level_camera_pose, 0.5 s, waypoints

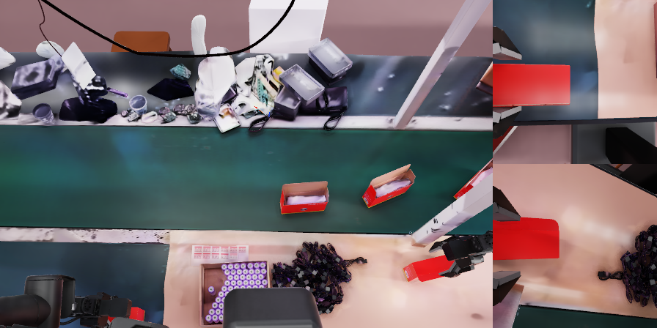R 553 1191 266, -39 92 -8, -23 -1 97, 60. L -401 1237 125, 22 98 -1, -2 0 -100, 55. Camera 1304, -1 90 45, 100 1 0
R638798317461592492477499597060 L400809281522598499498500400055

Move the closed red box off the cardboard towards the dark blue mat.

R638809316462592491478500597051 L400799281523597499498499400058
